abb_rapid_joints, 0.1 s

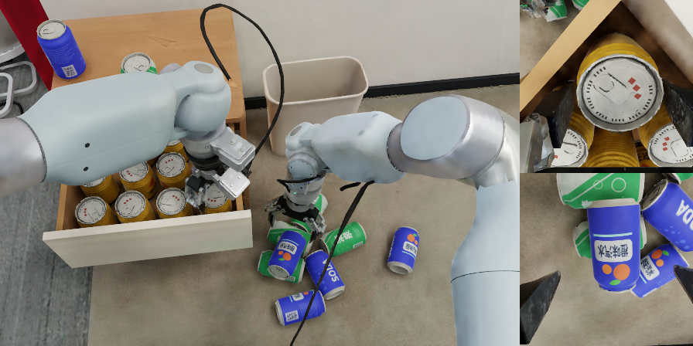R joints 33 76 -121 66 -154 -24 40, 495 -146 184, -15 11 -98, -57 -83 0, 94. L joints 131 79 -80 -78 -34 5 63, 512 17 391, 0 1 -100, -68 73 1, 66. Camera 86 1 1193, 50 -9 -86, -17 -98 0
T_ROB_R: MoveAbsJ [32.5,75.7,-120.6,66.3,-153.9,-23.5,39.5], vmax, fine, tool0;
T_ROB_R: g_MoveTo 94.4;
T_ROB_L: MoveAbsJ [130.8,79.2,-80.0,-77.9,-33.7,5.0,63.5], vmax, fine, tool0;
T_ROB_L: g_MoveTo 65.7;

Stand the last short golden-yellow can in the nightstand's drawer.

T_ROB_R: g_MoveTo 93.3;
T_ROB_L: MoveAbsJ [133.7,78.4,-82.2,-77.5,-30.6,6.2,63.9], vmax, fine, tool0;
T_ROB_L: g_MoveTo 25.0;
